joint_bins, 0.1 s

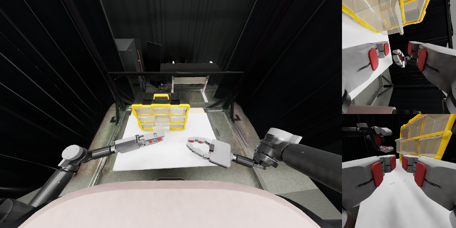R joints -45 87 30 42 -17 -116 30, 370 -122 123, 38 92 -5, 92 -38 0, 24. L joints -77 -82 102 -109 -85 57 2, 384 53 182, 34 -93 -11, -18 -18 97, 60. Torso joints 95. Base. Camera 78 -1 750, 66 -1 -75, -1 -100 0

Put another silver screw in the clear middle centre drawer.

129 128 128 124 129 132 130 59 121 129 129 136 125 132 125 144 128 128 128 128
